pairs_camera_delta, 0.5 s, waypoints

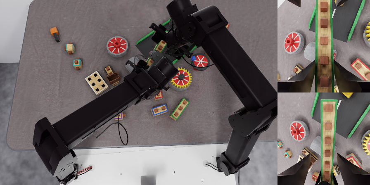R 82 -164 651, -34 2 94, 80 53 28, 48. L 30 -85 679, -2 -38 92, 81 54 24, 31. Camera 765, 0 -30 -95

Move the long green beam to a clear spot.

R: position x=+1 y=+2 z=+5 rotation rx=-0.7 ry=+1.1 rz=+0.0 grip=-1 | L: position x=-1 y=-2 z=-4 rotation rx=+0.8 ry=-0.1 rz=-0.3 grip=-31
